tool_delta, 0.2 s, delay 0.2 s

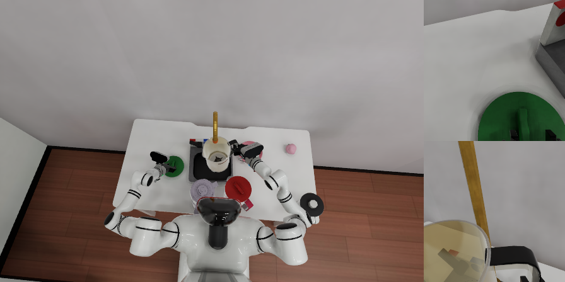R 124 1084 473, -40 56 73, 90 7 43, 11. L -251 1284 424, 20 86 47, 92 0 -39, 39. Camera 1345, 0 91 42, 100 0 0

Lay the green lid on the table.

R499490504502500499489 L501498492501500500501
